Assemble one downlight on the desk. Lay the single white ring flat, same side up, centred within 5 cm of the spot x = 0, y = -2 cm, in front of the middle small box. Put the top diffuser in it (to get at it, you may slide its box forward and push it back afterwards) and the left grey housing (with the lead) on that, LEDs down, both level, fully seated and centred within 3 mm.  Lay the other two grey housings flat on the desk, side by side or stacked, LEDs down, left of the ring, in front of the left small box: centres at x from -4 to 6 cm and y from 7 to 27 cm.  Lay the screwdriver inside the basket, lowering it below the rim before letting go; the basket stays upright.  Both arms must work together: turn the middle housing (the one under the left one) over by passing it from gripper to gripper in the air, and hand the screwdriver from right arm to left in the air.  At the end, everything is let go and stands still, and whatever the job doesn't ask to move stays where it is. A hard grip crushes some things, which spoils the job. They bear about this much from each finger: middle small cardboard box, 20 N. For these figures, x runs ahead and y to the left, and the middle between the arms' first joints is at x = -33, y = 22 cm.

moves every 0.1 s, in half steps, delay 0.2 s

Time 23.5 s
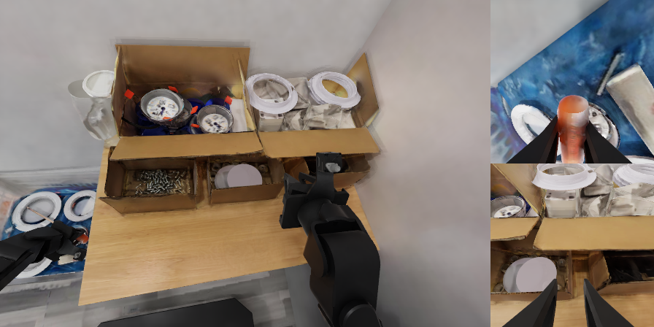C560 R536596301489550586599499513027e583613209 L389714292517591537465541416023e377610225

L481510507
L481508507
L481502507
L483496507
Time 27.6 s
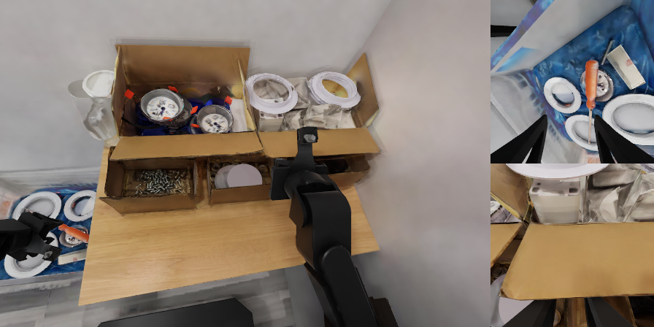C560 R533604315489557581599500514027e580613221 L388683289515592537462540417049e356598213

L504498501
L504498501
hold
hold
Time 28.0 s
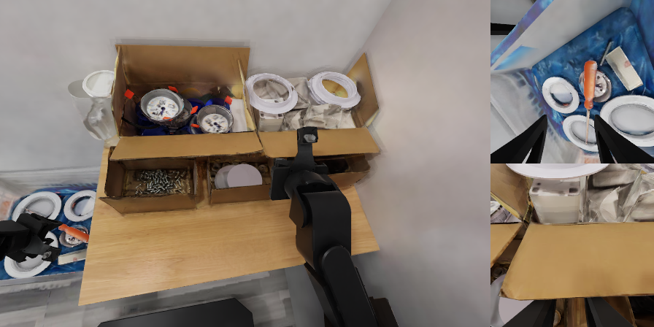C560 R533604315489557581599500514027e580613221 L387683288515592537464540416049e356598212

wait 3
R500500500500500500495
R500500500500500500495
R500500500500500500495
R500500500500500500495
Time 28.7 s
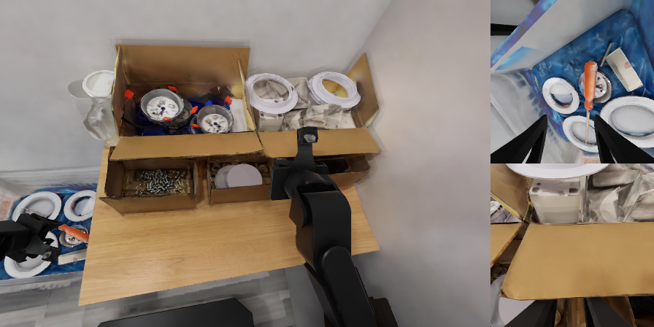C560 R533604315489557581599500514022e580613221 L388683288515592537464540416049e356598212

R500500500500500500495
R500500500500500500495
R500500500500500500495
R500500500500500500495
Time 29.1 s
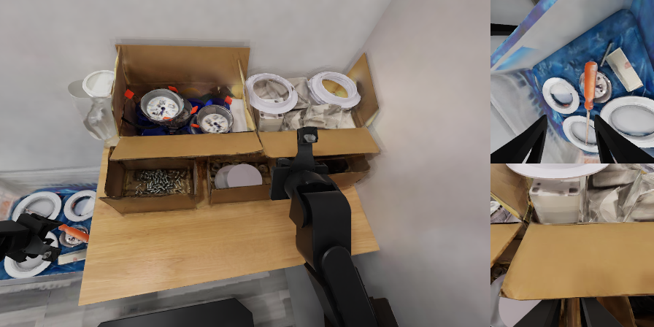C560 R533604315489557581599500514016e580613221 L388683288515592537464540416049e356598212

R500500500500500500495
R500500500500500500495
hold
hold
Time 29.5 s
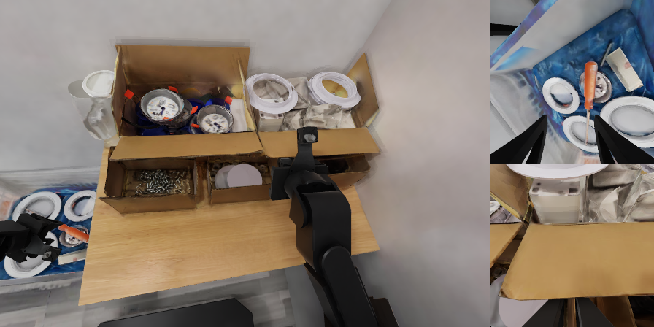C560 R533604315489557581599500514005e580613221 L388683288515592537464540416049e356598212

hold
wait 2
R500500500500500500496
hold
hold
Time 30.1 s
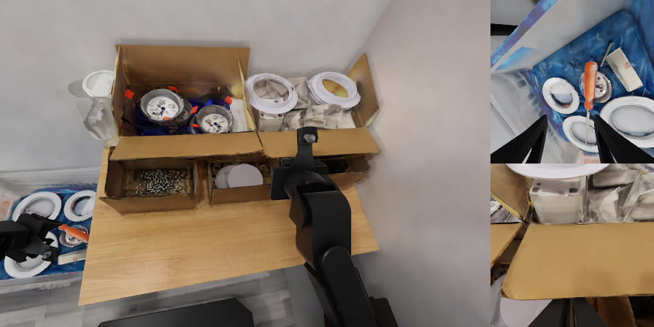C560 R533604315489557581599500514003e580613221 L388683288515592537464540416049e356598212

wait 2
R503494494500500502508 L517476495498504498507
R504490486499500506500 L532452487495508495507
R505486481499500506500 L542430489497512493500
R505484485 L522446502502508498500
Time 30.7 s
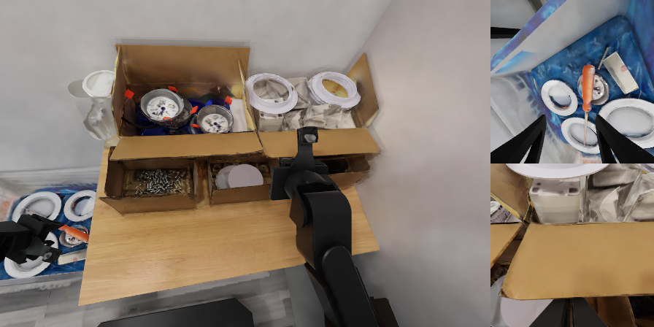C560 R533604314487558580599501515003e580612220 L392681285518593533463537415055e356598211

R511486471502500502500 L521442507502508498507
R519488456501498504500 L528434502498508498507
R523486445502496502500 L535416508501510496505
R518488462 L521434518505508497500
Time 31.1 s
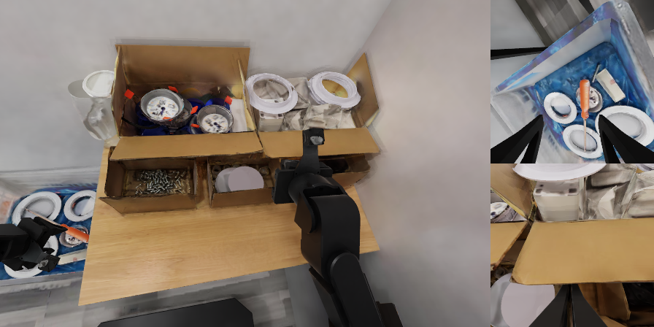C560 R535602310485558580599504515003e582612217 L398673280522594526460534415061e354596210

R514484462504496501500e528482462 L520438515504508499508
R516486450e531480448 L522436500500508498507
R527488435502496498500 L534418503501510494500
R513490456 L520436513504506499500
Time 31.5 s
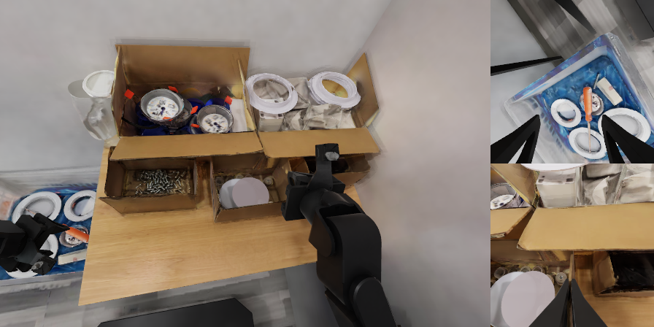C560 R538601302483558580598504518003e587609209 L404664278527594522456532416068e353594211

R511488459502498498500 L520438517506506499508
R510486453 L532436501499508496508
R512490439502496498500 L540422502501510496505
R505494456 L532438517507506497500e496474528
